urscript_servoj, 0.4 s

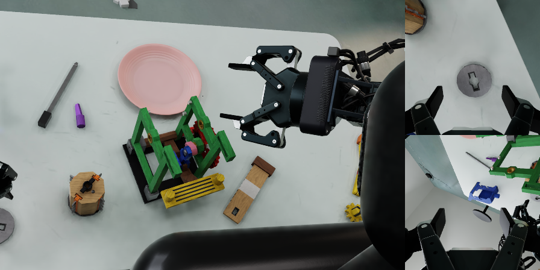R joints 113 -49 -11 128 -97 31 -8, 339 -41 325, 50 59 -63, -84 18 -51, 72. L joints -76 58 29 -101 -10 4 37, 248 314 52, 0 -12 -99, -87 49 -6, 86. Camera 3 203 857, 42 -30 -85, -15 -95 27
servoj([1.9809, -0.8561, -0.1887, 2.2253, -1.6863, 0.5369, -0.1399]) # right
rq_move(45) # right
servoj([-1.3243, 1.0141, 0.5132, -1.7677, -0.1754, 0.0758, 0.6396]) # left
rq_move(3) # left

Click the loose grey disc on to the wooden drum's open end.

rq_move(44) # right
servoj([-1.4076, 0.9173, 0.6065, -1.7834, -0.1281, 0.1568, 0.6627]) # left
rq_move(1) # left
